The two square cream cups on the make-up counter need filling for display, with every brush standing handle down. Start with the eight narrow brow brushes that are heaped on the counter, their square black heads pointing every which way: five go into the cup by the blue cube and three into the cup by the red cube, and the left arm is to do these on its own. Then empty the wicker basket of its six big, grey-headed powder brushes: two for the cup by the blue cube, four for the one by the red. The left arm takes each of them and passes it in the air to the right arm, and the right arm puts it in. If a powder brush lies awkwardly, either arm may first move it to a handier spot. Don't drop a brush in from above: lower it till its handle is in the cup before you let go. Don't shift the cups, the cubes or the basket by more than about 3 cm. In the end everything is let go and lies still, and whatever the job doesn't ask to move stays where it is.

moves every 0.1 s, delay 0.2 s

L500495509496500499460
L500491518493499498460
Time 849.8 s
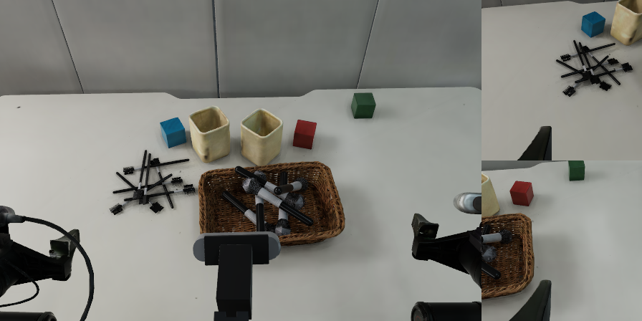C549 R574641338502551586600505495101 L425637336511550586599500488102

L501487531490498498460
L502484539489498497460
L502485541490498497461
L503490543491498497478
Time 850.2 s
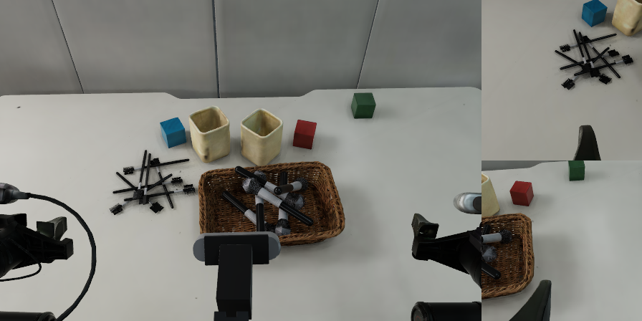C549 R574641338502551586600505495101 L426636342511559580599498488048

L504495545491498498493
L504498547491498498500
L503497535494498498500
L504500535495498499500
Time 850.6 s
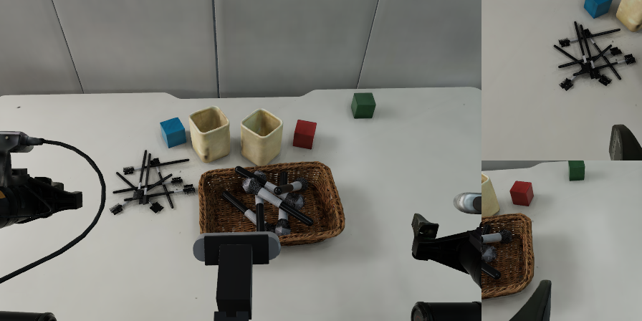C549 R574641338502551586600505495101 L426635355511569572599494491017

L506504538494498498500
L506508544493498498500
L504504532496499499500
L504508531496499499500
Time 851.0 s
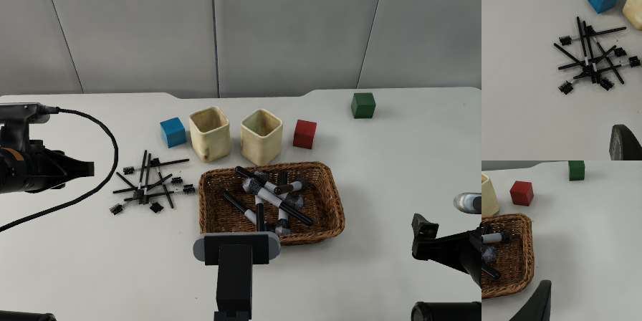C549 R574641338502551586600505495101 L428637366510576565599492494017

L506513533495499499500
L507517540493498499500
L506513531495498499500
L507516530496498499500
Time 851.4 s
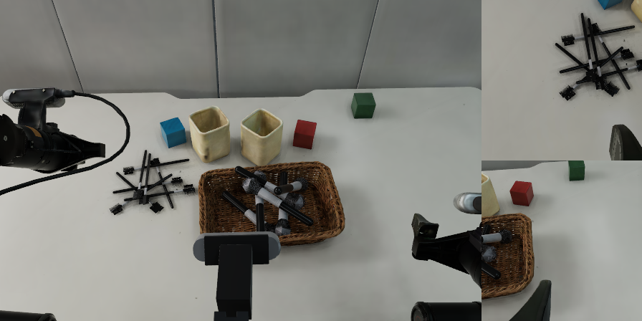C549 R574641338502551586600505495101 L428641376510581558600491496017

L507520530495499499500
L508524535494499499500
L506518527496499500500
L507520525497499500500
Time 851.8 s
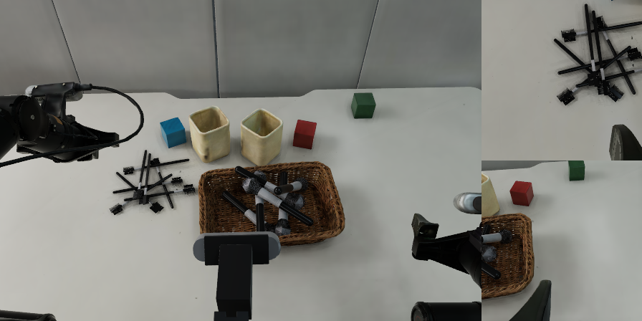C549 R574641338502551586600505495101 L430650385509586550600490498017

L508524526496499500500
L508530530495499500500
L507522523496499500500
L507524521497499500500
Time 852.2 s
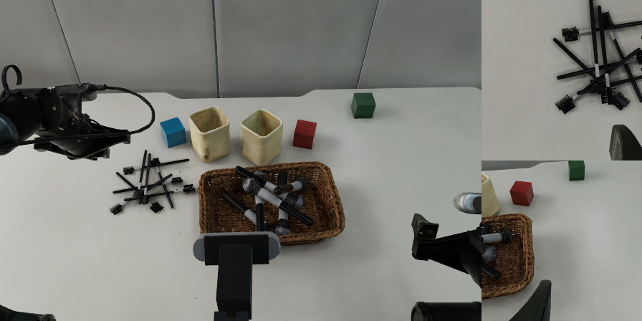C549 R574641338502551586600505495101 L432658393509589544600490500017

L507528521496499500500
L508535524495499500500
L507526519497500500500
L507526517497500500500
